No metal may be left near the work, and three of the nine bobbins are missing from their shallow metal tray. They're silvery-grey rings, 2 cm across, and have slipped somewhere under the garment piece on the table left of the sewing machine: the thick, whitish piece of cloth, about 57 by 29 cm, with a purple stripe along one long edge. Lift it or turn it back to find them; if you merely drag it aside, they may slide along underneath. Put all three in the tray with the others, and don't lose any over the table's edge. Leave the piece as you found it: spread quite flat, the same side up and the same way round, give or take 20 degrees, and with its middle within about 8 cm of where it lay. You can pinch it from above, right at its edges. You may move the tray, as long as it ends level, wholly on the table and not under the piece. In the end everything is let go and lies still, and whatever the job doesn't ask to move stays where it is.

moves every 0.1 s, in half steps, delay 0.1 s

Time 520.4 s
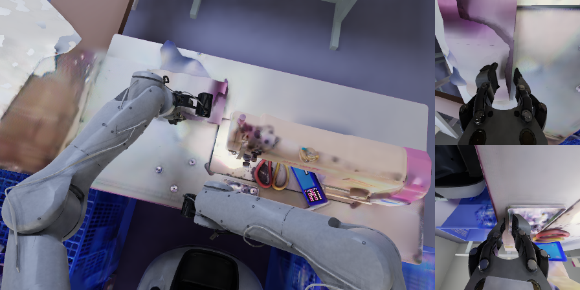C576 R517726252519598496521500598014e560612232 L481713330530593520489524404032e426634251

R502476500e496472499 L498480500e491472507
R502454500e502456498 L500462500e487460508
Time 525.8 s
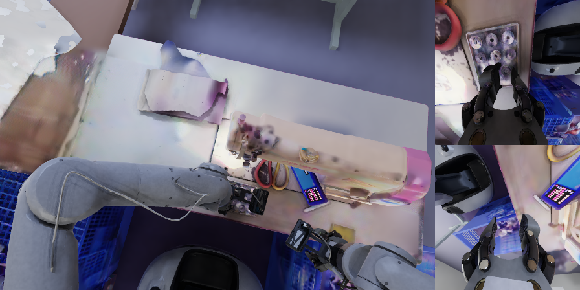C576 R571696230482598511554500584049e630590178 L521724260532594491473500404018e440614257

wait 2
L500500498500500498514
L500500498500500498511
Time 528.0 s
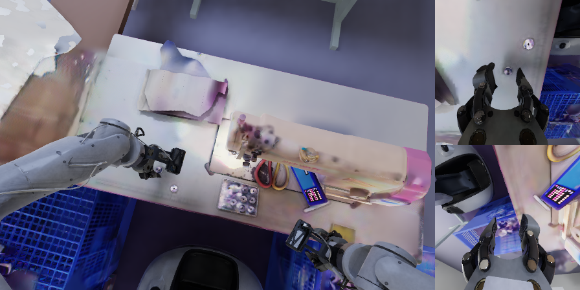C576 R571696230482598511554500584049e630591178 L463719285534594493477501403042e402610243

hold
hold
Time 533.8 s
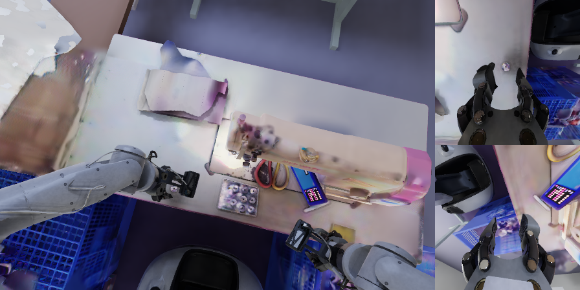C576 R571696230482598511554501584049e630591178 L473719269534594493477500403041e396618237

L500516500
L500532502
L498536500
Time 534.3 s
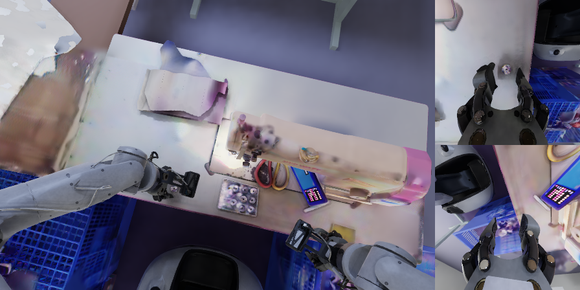C576 R571696230482598511554501584049e630591178 L473724270534594493477501403041e398620238

L500508498498500500468
L500502498500500500480
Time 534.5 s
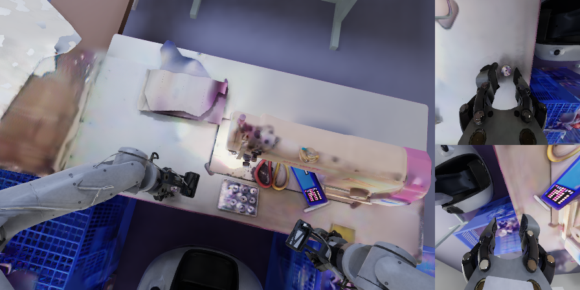C576 R571696230482598511554501584049e630591178 L473726270534594492477500403024e398621239

L500500498500500500492
L500500498500500500492
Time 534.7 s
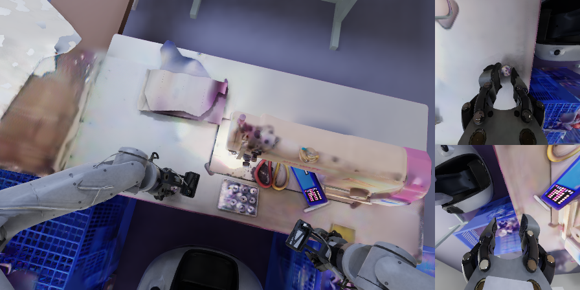C576 R571696230482598511554501584049e630591178 L473726270534594492477500403018e398621239

L500500500500500500492
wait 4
L500474500
L500448500
L541438504
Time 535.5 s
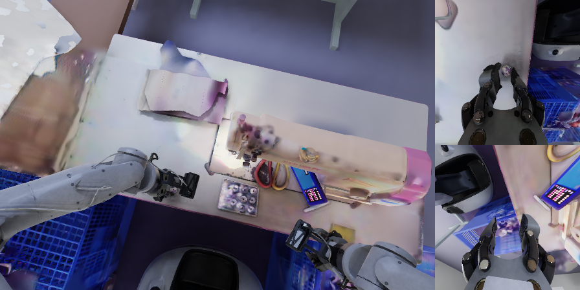C576 R571696230482598511554501584049e630591178 L473723269533594492478499403018e398620238

L581442501506500499490
L616462494508504497490
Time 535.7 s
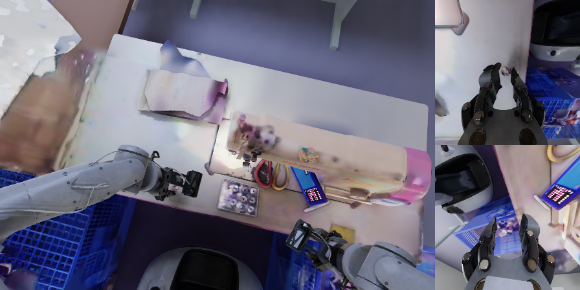C576 R571696230482598511554501584049e630591178 L478717269533594493479500402018e398618239

L630482491508504497490e566532544
L634490489508504497490e580542542
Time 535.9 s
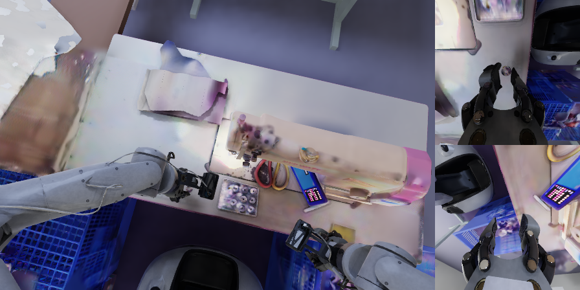C576 R571696230482598511554501584049e630591178 L490714268534594495478503402018e404619244

L635494485506502497490
L608518489506502499490
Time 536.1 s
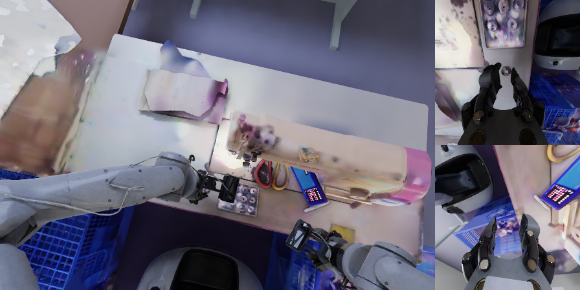C576 R571696230482598511554501584049e630591178 L503714267534594497478506403018e412623248

L582540491
L538552496
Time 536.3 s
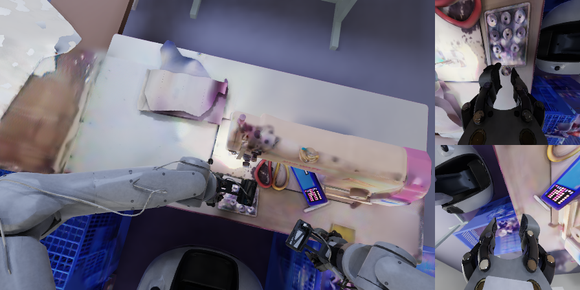C576 R571696230482598511554501584049e630591178 L514716267535594499477508403018e420626251

L512550496e517540493
L498530500e501528492
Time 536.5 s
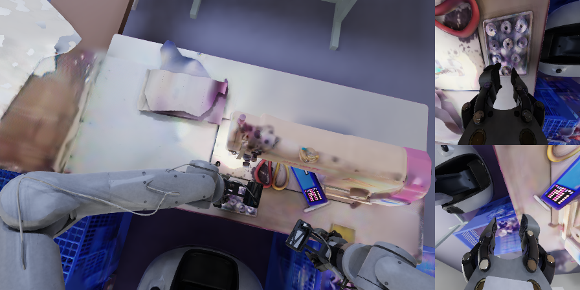C576 R571696230482598511554501584049e630591178 L517721266535594499476508403018e424630251

L502510498
L504498501
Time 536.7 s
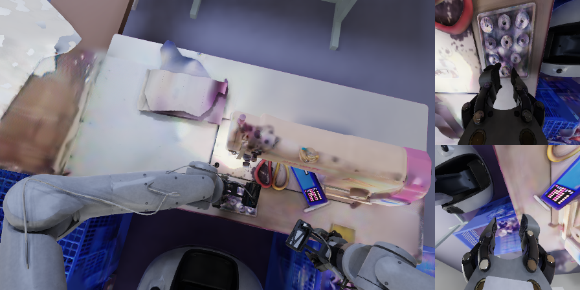C576 R571696230482598511554501584049e630591178 L516724266534594499477508403018e424632251

hold
hold
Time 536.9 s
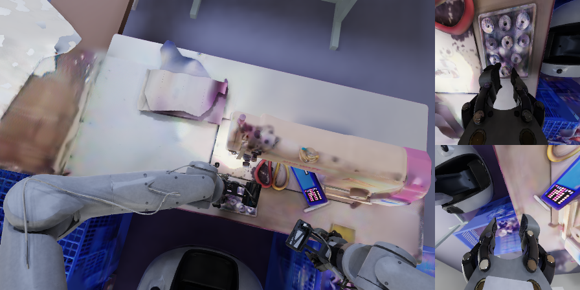C576 R571696230482598511554501584049e630591178 L517723266535594499477508403018e424632251

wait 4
L500500500500500500514
L500500500500500500511
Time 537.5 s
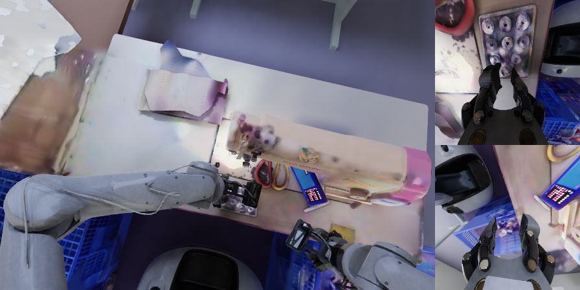C576 R571696230482598511554501584049e630591178 L517723266535594499477508403019e424632251

L500498500500500500508
hold
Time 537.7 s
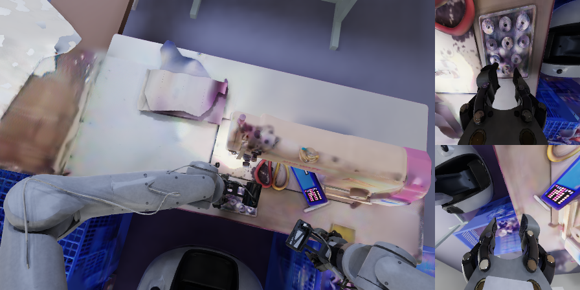C576 R571696230482598511554501584049e630591178 L517723266535594499477508403028e424632251

L500474500
L498450500
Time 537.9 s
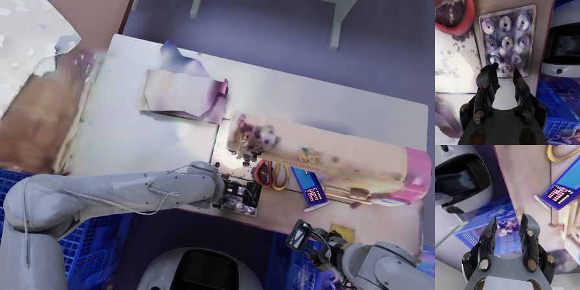C576 R571696230482598511554501584049e630591178 L516723266534594499477507403028e424632251

L464440526504498499500
L428446546508496499500
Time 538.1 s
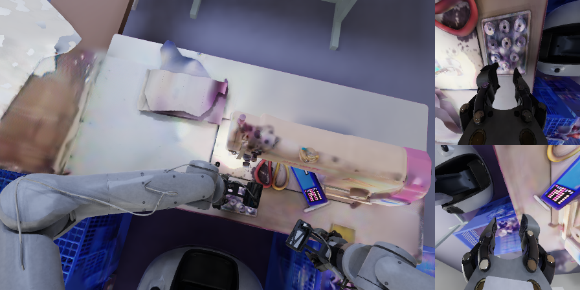C576 R571696230482598511554501584049e630591178 L515718266534594499477507403028e422629250

L397462563510494500507
L389474566508494501507e418482458
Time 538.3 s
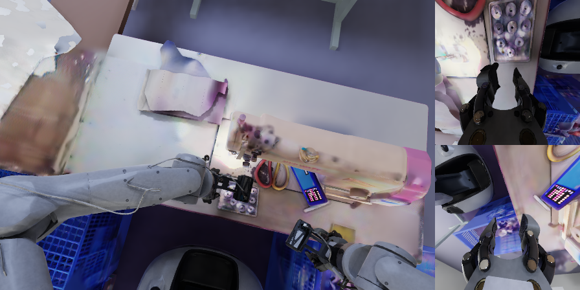C576 R571696230482598511554501584049e630591178 L507713271534594502478510403029e414626248

L391480580509492503508e433490460
L401482589510490500505
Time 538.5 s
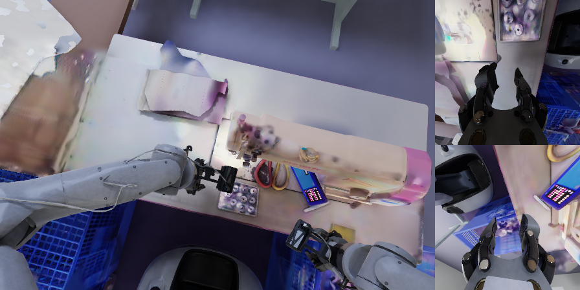C576 R571696230482598511554501584049e630591178 L495710278534594505479513403035e407624245

L424482609510490500505
L443482623511490502500
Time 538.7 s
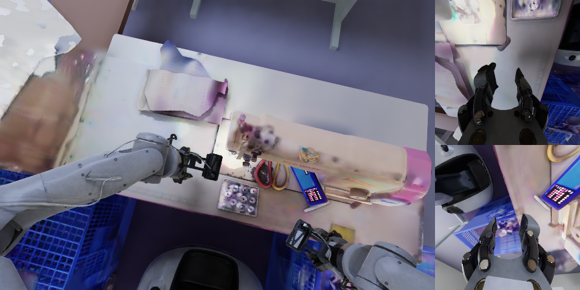C576 R571696230482598511554501584049e630591178 L486709287533594509481516403038e403623242

L473478636512490502500
L491480637510492500500
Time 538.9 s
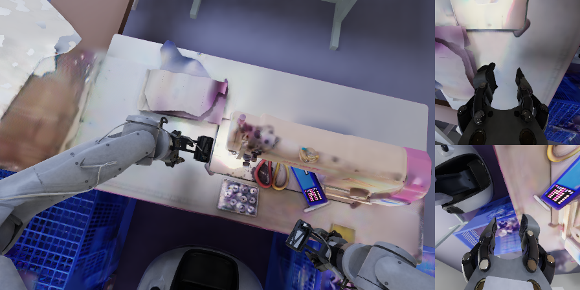C576 R571696230482598511554501584049e630591178 L481708300532594513484519403040e405622244

L503490633508494501500e571518537
L500498628508492501500e581520536
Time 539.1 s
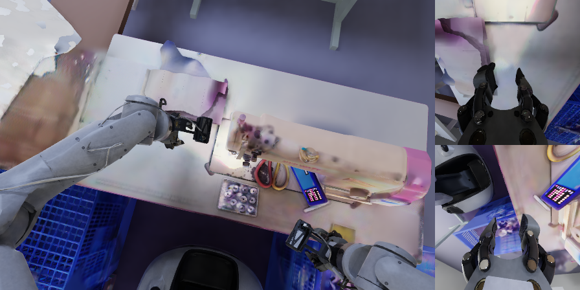C576 R571696230482598511554501584049e630591178 L481706313531593517486522404040e411623247

L503514593504494499500
L499524567
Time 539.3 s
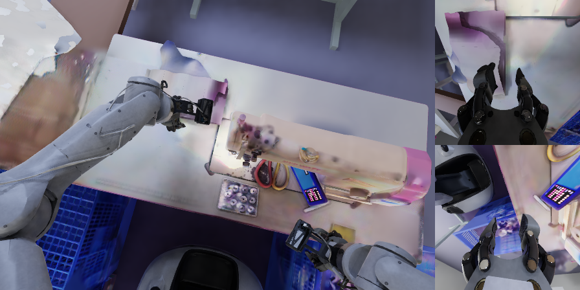C576 R571696230482598511554501584049e630591178 L481706325531593520488525404040e419625251

L499516535
L498506511
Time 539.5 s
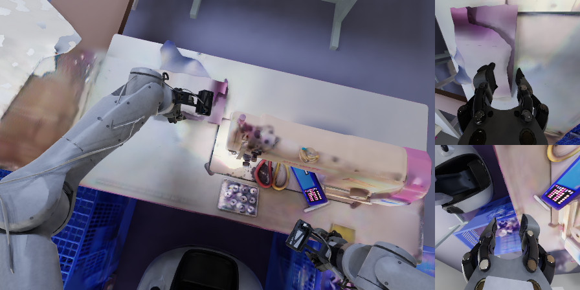C576 R571696230482598511554501584049e630591178 L481708331531593520488525404040e424626252

hold
hold
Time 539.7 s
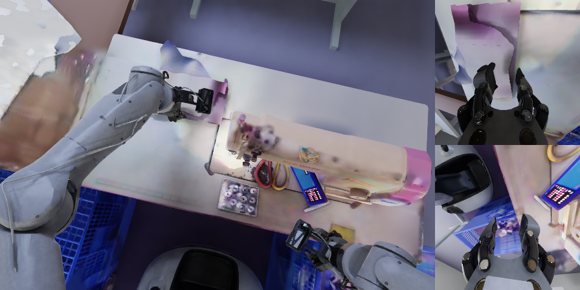C576 R571696230482598511554501584049e630591178 L481709332531593520489525404040e425626253

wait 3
L497518494
L494534491
L493540491
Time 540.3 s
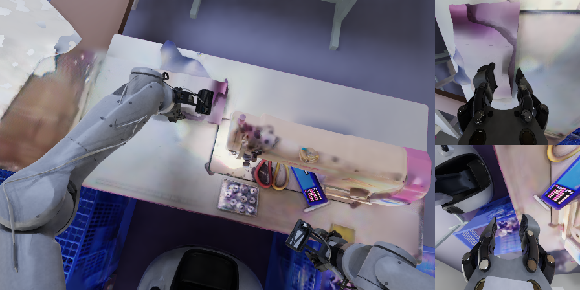C576 R571696230482598511554501584049e630591178 L481711331531593520488525404040e425627253

L495536497
L500520500498498500461
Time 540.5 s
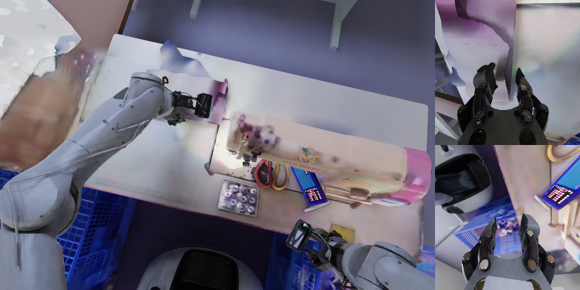C576 R571696230482598511554501584049e630591178 L480715330531593520488525404040e426628252

L500508500498498500461e509494505
L500504498498500500474
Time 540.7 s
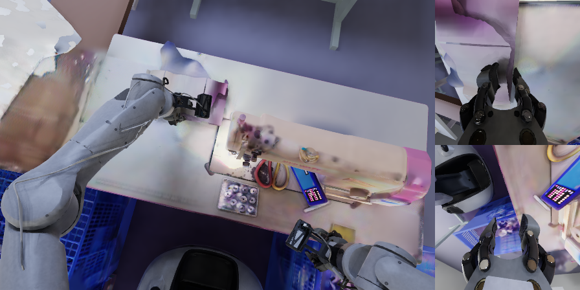C576 R571696230482598511554501584049e630591178 L481716331531593520489524404018e427629252

L496504501500502502491
L496502501500500502491
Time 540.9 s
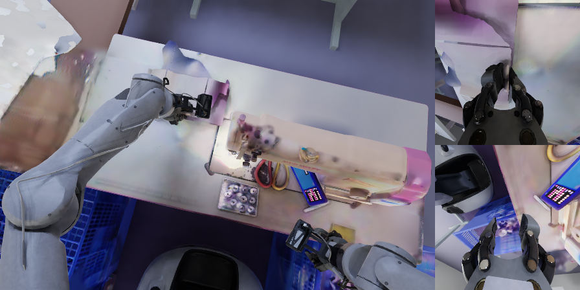C576 R571696230482598511554501584049e630591178 L481716330531593519489524403010e427628253

L496502499500500502491
L498502498
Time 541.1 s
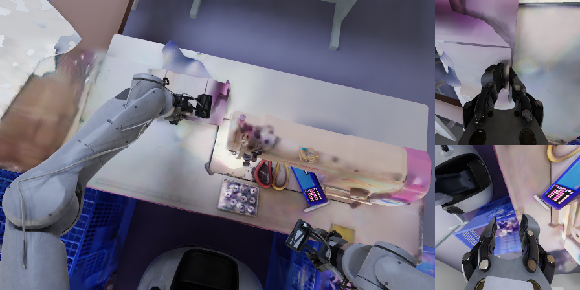C576 R571696230482598511554501584049e630591178 L481716330531593520489524404010e428628253

hold
hold
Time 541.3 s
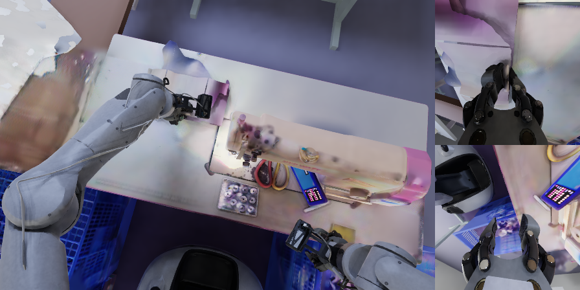C576 R571696230482598511554501584049e630591178 L481716330531593520489524404010e427628253

hold
L499478504504500499491
L499454508508500499491
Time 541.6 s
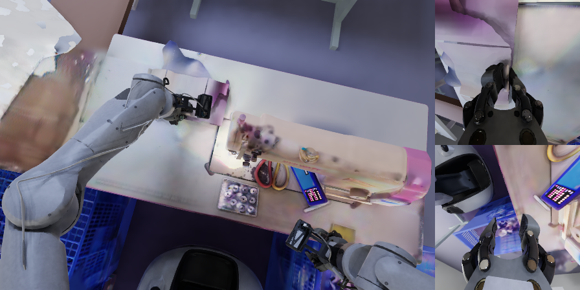C576 R571696230482598511554501584049e630591178 L480716330531593520489524404010e427628253

L503412518512500498491
L508382525516500497491
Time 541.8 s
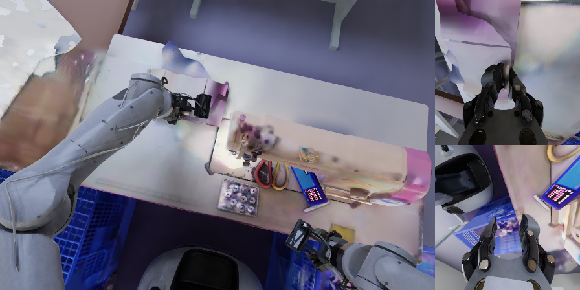C576 R571696230482598511554501584049e630591178 L479711330530593522489526404010e424626252

L508366513517500495491
L507364495515500494491
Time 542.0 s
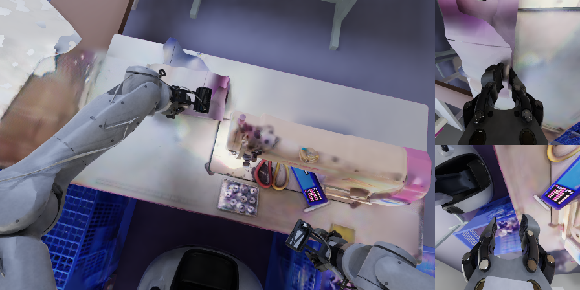C576 R571696230482598511554501584049e630591178 L479700332530592527489531406010e419621252

L505374465512502496491
L503380445508502497491
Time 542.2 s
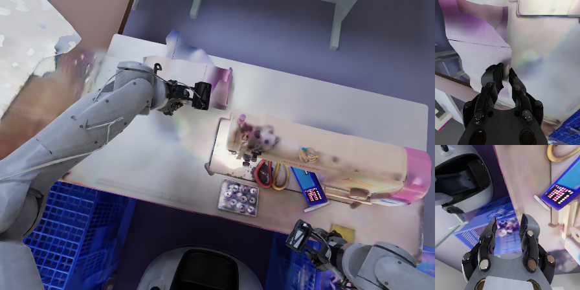C576 R571696230482598511554501584049e630591178 L479688330530590530489535407010e413616249

L501408417499502496491
L494428400496500499491
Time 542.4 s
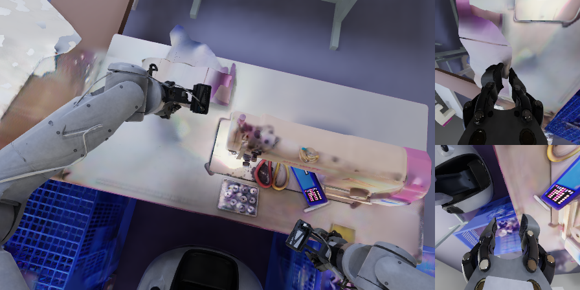C576 R571696230482598511554501584049e630591178 L479678323531590531489536407010e406612246

L494460384490502500491
L495478379488502498491
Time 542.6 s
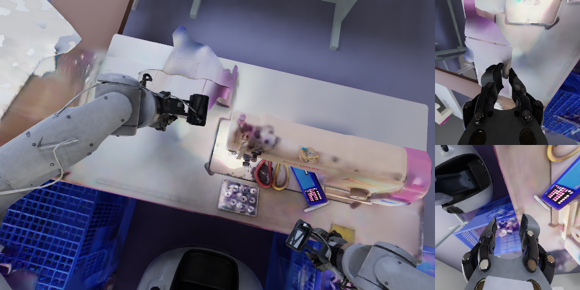C576 R571696230482598511554501584049e630591178 L477673312530591528490533406010e400609242

L493502380486502500491
L493516380486502500491
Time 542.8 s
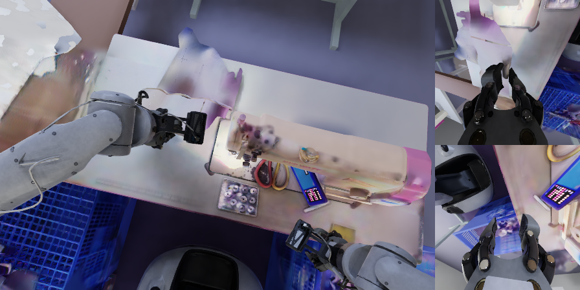C576 R571696230482598511554501584049e630591178 L476672299530592523490528404010e395608237

L494540386486502500491
L495558389486502500491e470528464
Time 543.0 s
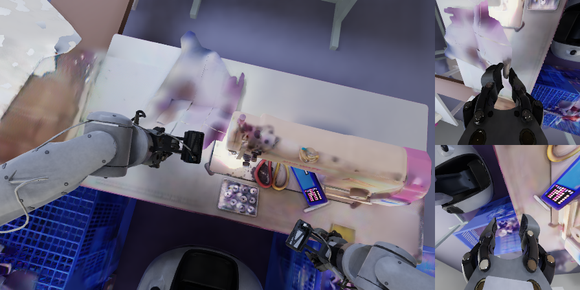C576 R571696230482598511554501584049e630591178 L475675288530594519489523403010e391609233

L496576397486502500491e477534469
L495586408488502500491
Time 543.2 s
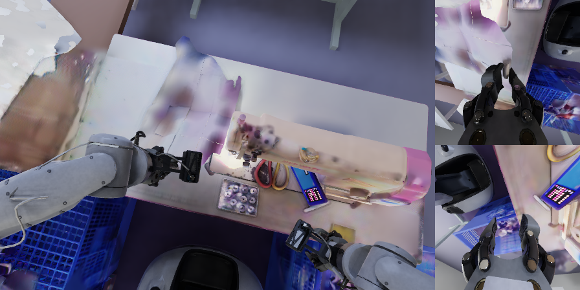C576 R571696230482598511554501584049e630591178 L474681277529595515489518402010e388611230

L497594415488500500491
L495598418486500500491
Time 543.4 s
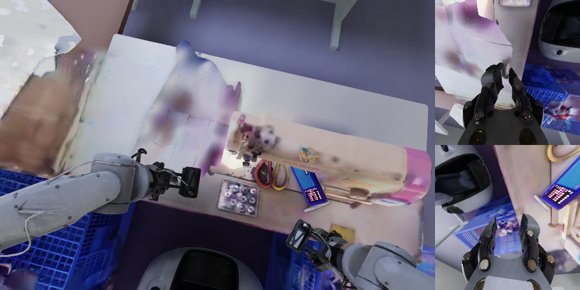C576 R571696230482598511554501584049e630591178 L474690269529595511489515402010e387614227

L493594432488500500491
L495590444490500500491
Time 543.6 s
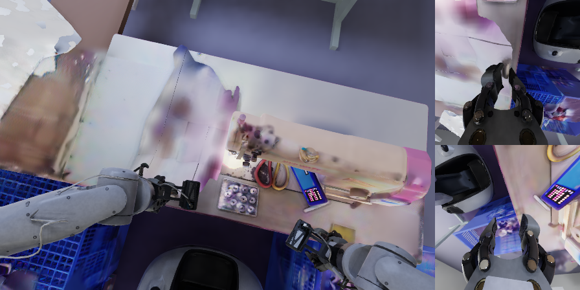C576 R571696230482598511554501584049e630591178 L473700262529595508489511401010e386617226

L497584458494500501491
L497582468494500501491e508540501
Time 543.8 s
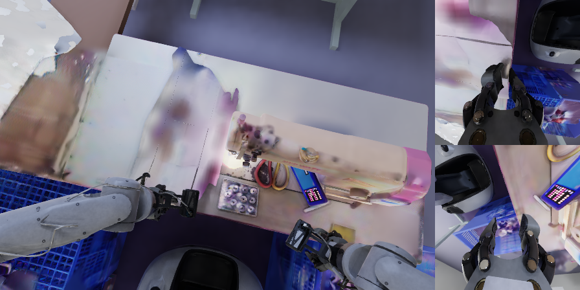C576 R571696230482598511554501584049e630591178 L472709257529596505489509401010e387619226

L499562482e508536501
L501544492
